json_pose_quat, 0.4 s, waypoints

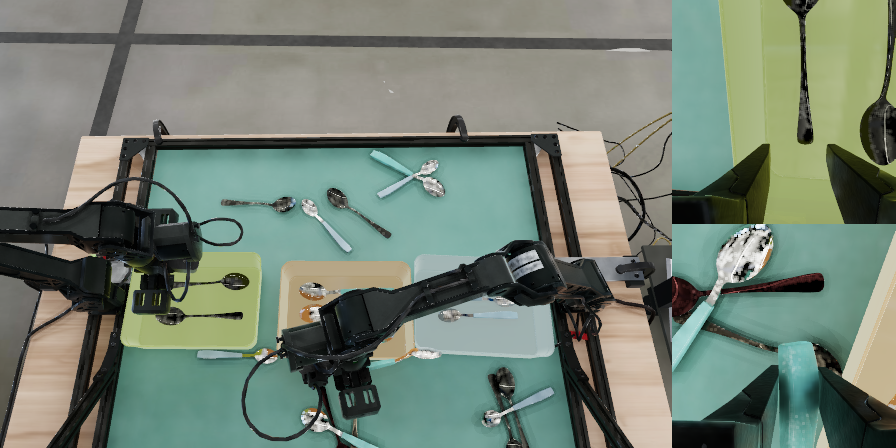R -154 -16 96, -18 7 -98, 96 21 -17, 20. L 36 319 101, 12 -2 -99, -99 0 -12, 30. Camera -290 -16 1016, 42 2 -91, 0 -100 -2
{"right": {"position": [-0.154, -0.016, 0.096], "rotation": [0.093, -0.627, -0.773, 0.032], "gripper": 0.020}, "left": {"position": [0.036, 0.319, 0.101], "rotation": [0.039, -0.705, 0.706, -0.050], "gripper": 0.030}}

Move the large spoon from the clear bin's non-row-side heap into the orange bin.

{"right": {"position": [-0.075, 0.025, 0.103], "rotation": [0.111, -0.716, -0.688, 0.041], "gripper": 0.000}, "left": {"rotation": [0.038, -0.705, 0.706, -0.050]}}
